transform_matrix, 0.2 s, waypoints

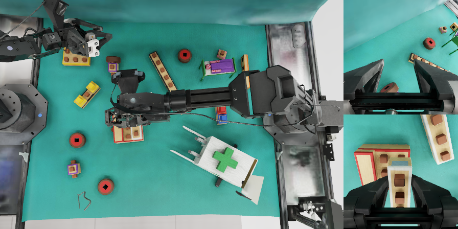R -27 68 82, 0 0 -100, 12 -99 0, 31. L 227 165 167, 49 -72 -48, -64 -68 36, 47. Camera -145 -12 826, 18 -5 -98, 0 -100 5
right matrix: 0.993 0.122 -0.002 -0.027 0.122 -0.993 0.004 0.068 -0.002 -0.004 -1.000 0.082; gripper: 0.031
left matrix: 0.584 -0.645 0.494 0.227 -0.134 -0.676 -0.725 0.165 0.801 0.357 -0.481 0.167; gripper: 0.047

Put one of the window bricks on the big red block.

right matrix: 0.994 0.113 0.000 -0.029 0.113 -0.994 -0.001 0.068 0.000 0.001 -1.000 0.083; gripper: 0.000
left matrix: 0.582 -0.647 0.492 0.228 -0.139 -0.675 -0.724 0.162 0.801 0.353 -0.483 0.166; gripper: 0.048
